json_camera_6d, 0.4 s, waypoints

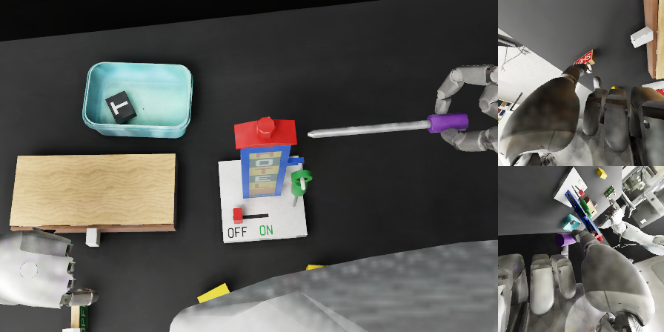R 234 -52 663, -61 28 74, 6 95 -31, 17, tips -42 -83 195, -42 -108 196, -24 -79 96, -4 -83 91, 16 -88 80. L -253 178 773, 6 33 94, 99 -16 -1, 26, tips -44 77 196, -43 110 196, -25 76 99, -5 79 94, 14 82 84. Camera 871, 0 -31 -95
{"right": {"position": [0.234, -0.052, 0.663], "rotation": [0.787, 0.142, 0.600, 0.063, 0.950, -0.307], "gripper": 0.017, "thumb": [-0.042, -0.083, 0.195], "index": [-0.042, -0.108, 0.196], "middle": [-0.024, -0.079, 0.096], "ring": [-0.004, -0.083, 0.091], "little": [0.016, -0.088, 0.080]}, "left": {"position": [-0.253, 0.178, 0.773], "rotation": [-0.144, -0.932, 0.332, 0.988, -0.156, -0.010], "gripper": 0.026, "thumb": [-0.044, 0.077, 0.196], "index": [-0.043, 0.110, 0.196], "middle": [-0.025, 0.076, 0.099], "ring": [-0.005, 0.079, 0.094], "little": [0.014, 0.082, 0.084]}}

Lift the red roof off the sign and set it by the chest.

{"right": {"position": [0.238, -0.054, 0.661], "rotation": [0.785, 0.143, 0.602, 0.059, 0.951, -0.303], "gripper": 0.009, "thumb": [-0.043, -0.082, 0.195], "index": [-0.042, -0.108, 0.196], "middle": [-0.024, -0.079, 0.096], "ring": [-0.004, -0.083, 0.091], "little": [0.016, -0.088, 0.080]}, "left": {"position": [-0.184, 0.117, 0.764], "rotation": [-0.502, -0.797, 0.335, 0.839, -0.543, -0.035], "gripper": 0.028, "thumb": [-0.044, 0.077, 0.196], "index": [-0.043, 0.109, 0.195], "middle": [-0.025, 0.076, 0.099], "ring": [-0.005, 0.079, 0.094], "little": [0.014, 0.082, 0.084]}}
